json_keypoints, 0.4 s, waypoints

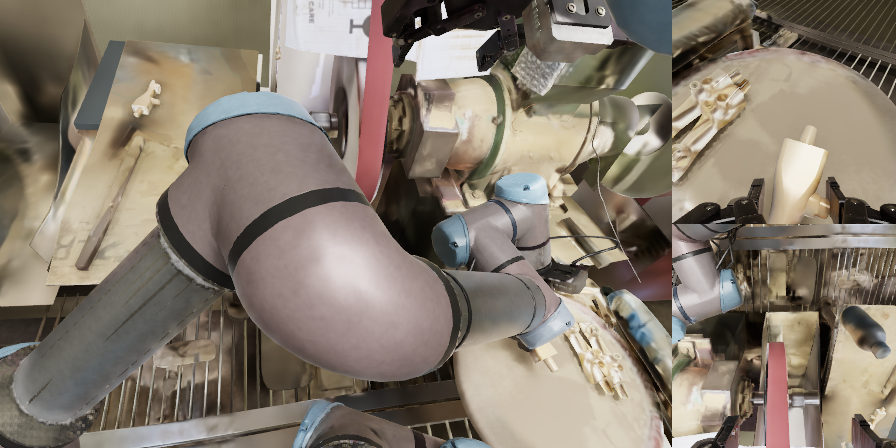R 353 -174 534, 48 2 -87, -3 100 0, 88. L 230 -504 73, -48 -33 -81, -56 83 0, 52. Camera -6 5 722, 60 -20 -77, -12 -98 15
{"right": {"points": [294.4, -176.0, 638.5, 354.4, -227.6, 533.5, 350.8, -120.1, 533.7]}, "left": {"points": [288.6, -464.7, 170.3, 210.2, -474.0, 72.9, 250.6, -533.7, 72.8]}}

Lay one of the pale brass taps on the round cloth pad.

{"left": {"points": [289.8, -504.8, 159.4, 220.2, -522.8, 62.0, 234.7, -551.0, 62.0]}}
